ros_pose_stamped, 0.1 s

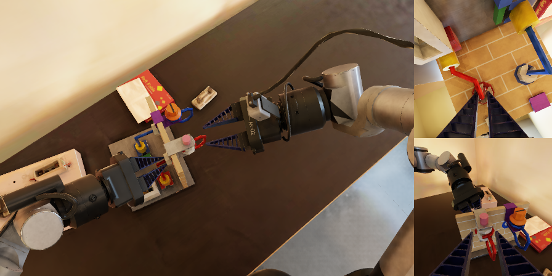R 407 -115 201, 22 95 -22, 97 -23 -1, 37. L 415 2 116, 22 -86 -46, 92 2 39, 16. Camera 191 -20 810, 32 -14 -94, -39 -92 0
right_pose: {position: {x: 0.4067, y: -0.1152, z: 0.2009}, orientation: {x: -0.615, y: -0.484, z: -0.488, w: 0.388}}
right_gripper: {position: 0.0374}
left_pose: {position: {x: 0.4146, y: 0.0024, z: 0.1160}, orientation: {x: 0.663, y: 0.539, z: -0.220, w: 0.470}}
left_gripper: {position: 0.0164}

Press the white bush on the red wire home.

right_pose: {position: {x: 0.4066, y: -0.1152, z: 0.2008}, orientation: {x: -0.615, y: -0.484, z: -0.488, w: 0.387}}
right_gripper: {position: 0.0380}
left_pose: {position: {x: 0.4144, y: -0.0032, z: 0.1157}, orientation: {x: 0.663, y: 0.540, z: -0.220, w: 0.470}}
left_gripper: {position: 0.0155}
